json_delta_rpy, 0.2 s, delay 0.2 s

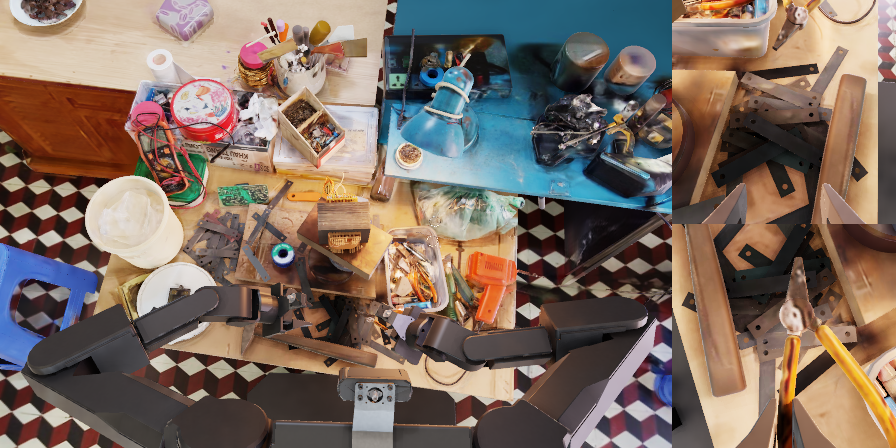R 237 -67 135, 21 48 -85, 90 -44 -3, 7. L 266 113 143, 4 -76 -65, -100 -7 2, 37. Camera 49 50 1267, 35 0 -93, 3 -100 1

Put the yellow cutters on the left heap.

{"right": {"position": {"x": -4.4, "y": 8.9, "z": -0.3}, "rotation": {"roll": 0.7, "pitch": -0.6, "yaw": 3.2}, "grip": 0.00}, "left": {"position": {"x": -5.0, "y": -6.9, "z": 0.1}, "rotation": {"roll": 0.5, "pitch": 0.0, "yaw": -2.7}, "grip": 0.38}}
